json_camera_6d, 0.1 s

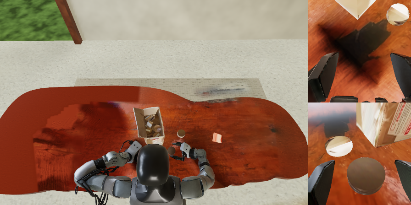R 115 293 1114, -92 -5 38, 27 -79 55, 72. L -94 297 1038, 40 11 91, 74 55 -40, 66. Camera 1117, -2 -57 -82
{"right": {"position": [0.115, 0.293, 1.114], "rotation": [-0.272, -0.609, -0.745, 0.272, -0.791, 0.547], "gripper": 0.072}, "left": {"position": [-0.094, 0.297, 1.038], "rotation": [0.544, -0.827, -0.142, 0.735, 0.551, -0.395], "gripper": 0.066}}

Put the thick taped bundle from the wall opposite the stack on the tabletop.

{"right": {"position": [0.115, 0.293, 1.114], "rotation": [-0.272, -0.610, -0.744, 0.272, -0.791, 0.548], "gripper": 0.072}, "left": {"position": [-0.094, 0.297, 1.037], "rotation": [0.543, -0.827, -0.143, 0.735, 0.551, -0.394], "gripper": 0.066}}
